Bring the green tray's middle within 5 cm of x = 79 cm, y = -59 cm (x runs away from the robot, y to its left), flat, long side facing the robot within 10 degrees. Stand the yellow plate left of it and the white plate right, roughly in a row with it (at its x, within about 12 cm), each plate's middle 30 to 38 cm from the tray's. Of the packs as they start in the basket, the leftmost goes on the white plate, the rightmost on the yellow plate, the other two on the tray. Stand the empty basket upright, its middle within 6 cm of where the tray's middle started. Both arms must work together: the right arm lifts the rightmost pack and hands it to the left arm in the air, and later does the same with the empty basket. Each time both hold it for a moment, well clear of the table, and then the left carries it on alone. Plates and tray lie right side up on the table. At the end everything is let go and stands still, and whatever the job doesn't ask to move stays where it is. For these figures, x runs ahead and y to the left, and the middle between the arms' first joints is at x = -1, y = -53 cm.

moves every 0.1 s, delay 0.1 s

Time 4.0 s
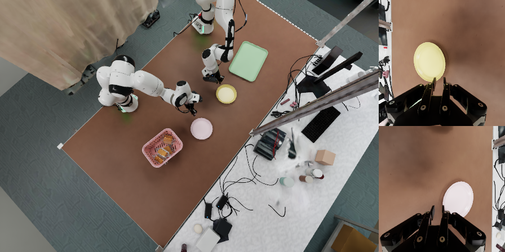C577 R507836348527589465556455431026e411695359 L562833419539590482418543538026e551700521

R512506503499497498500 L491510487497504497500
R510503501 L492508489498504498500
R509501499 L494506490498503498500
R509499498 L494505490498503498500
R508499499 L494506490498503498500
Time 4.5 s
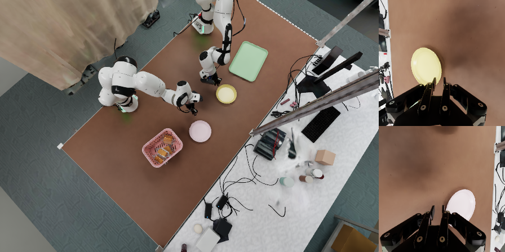C577 R509838349528589464558455432026e413696359 L559836416540590480421544542026e550702518

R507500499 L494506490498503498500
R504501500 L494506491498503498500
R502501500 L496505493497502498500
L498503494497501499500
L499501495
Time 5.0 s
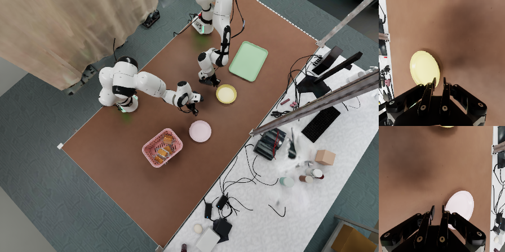C577 R510838349530589465557454433026e413697359 L557838415540589479423545544026e550704516

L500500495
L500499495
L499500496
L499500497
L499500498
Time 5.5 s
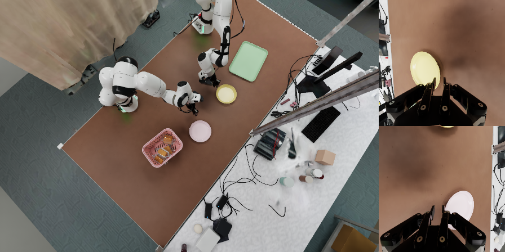C577 R510838349530589465557454432026e413697359 L557838414540589477423546544026e549704516

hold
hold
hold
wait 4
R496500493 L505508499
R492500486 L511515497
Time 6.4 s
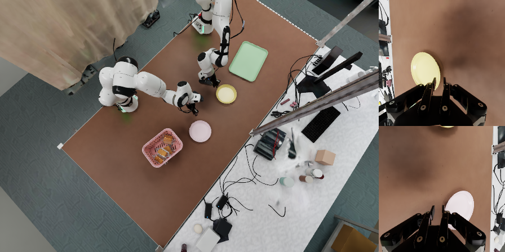C577 R510838349530589464557454433026e413697358 L557838413541588477423547544026e549705515

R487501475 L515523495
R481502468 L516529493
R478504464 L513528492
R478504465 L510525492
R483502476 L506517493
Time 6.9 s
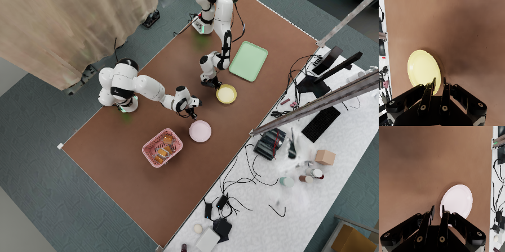C577 R507840337530588464558453433026e413697356 L562847412541588477423547544026e551709512

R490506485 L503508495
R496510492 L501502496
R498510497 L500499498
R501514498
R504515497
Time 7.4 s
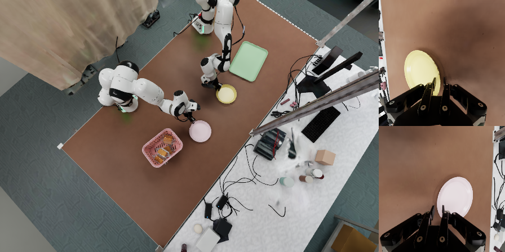C577 R504842332530588464558453433026e413698354 L563849411541588477423547544026e552712510

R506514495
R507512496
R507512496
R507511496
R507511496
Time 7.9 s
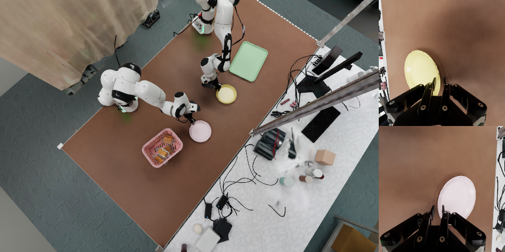C577 R505846331530588464558453433026e415700352 L563849411541588477423547544026e552712510

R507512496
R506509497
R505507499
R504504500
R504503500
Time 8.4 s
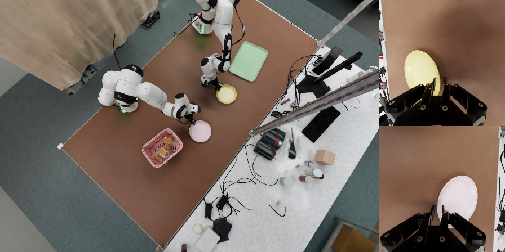C577 R506848330530589464558454433026e417702351 L563849411541588477423547544026e552712510

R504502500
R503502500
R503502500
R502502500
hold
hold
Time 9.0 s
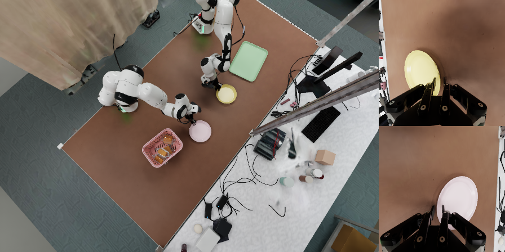C577 R507849330530589464557454433026e418703351 L563849411541588477423547544026e552712510

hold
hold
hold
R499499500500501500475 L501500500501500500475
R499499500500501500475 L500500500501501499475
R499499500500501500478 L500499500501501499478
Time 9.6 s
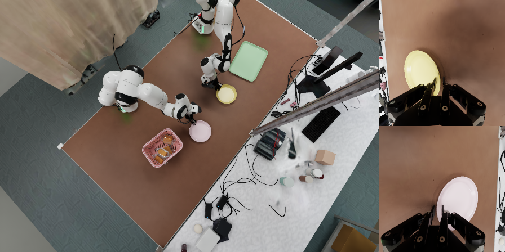C577 R507849330530589464557454432014e418703351 L563849411540588477423547543012e552712510

R499499500500500500487 L500499501501501499489
R499490500496500497491 L500491501499500496494
R499482500493500494491 L501483500496500492494
R499472499489501491491 L501473501494500487494
R498464499486501490492 L501464502492500484494
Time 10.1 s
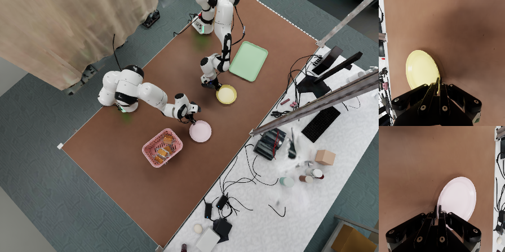C577 R508847330535586462555449434009e417702352 L563848410543586474425551543006e550711511

R495461500485501490493 L501460504492499483495
R493461500486502491494 L502459506492499484496
R491470500489502494495 L504467507494498488496
R491478499493501496495 L506476507496498492496
R491485498495501498495 L508483507498498495496
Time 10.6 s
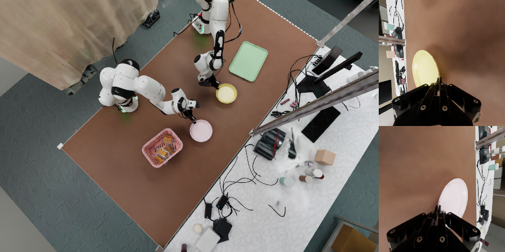C577 R509838331542577452549436441006e414697357 L561839409555577467434564539005e545707513

R492489497496501499495 L509488506499498496496
R493491497496501499495 L508489505499499496496
R494491497496501499495 L506489505499499496496
R495491499 L503490504499499497496
R496493500 L501491503
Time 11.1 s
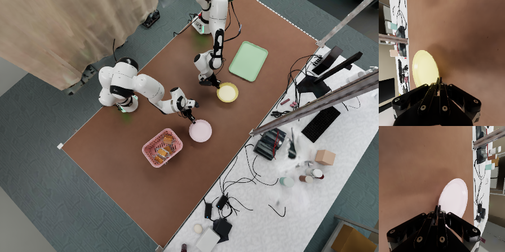C577 R507836330543575449548434442006e412696358 L564837410557575467435566538005e544706514

R498495501 L500495502
R499498500 L500498501
hold
R500502499 L501503500
R501503499 L500503499
